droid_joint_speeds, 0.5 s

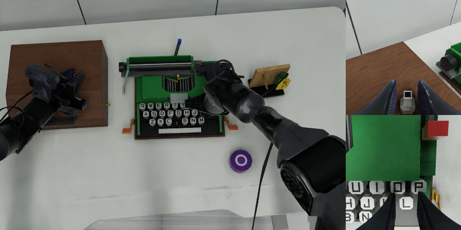R joints 29 115 -77 -9 46 34, 384 -140 63, 21 0 -98, -3 -100 0, 20. L joints -1 111 -48 40 -42 -22, 466 193 128, 80 -46 -37, -50 -87 0, 20. Camera 23 -17 946, 37 -2 -93, -7 -100 0

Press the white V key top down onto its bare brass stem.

[0.00, 0.00, 0.00, 0.00, 0.00, 0.00, 0.81, -0.01, 0.00, 0.00, -0.02, 0.00, 0.01, 1.00]
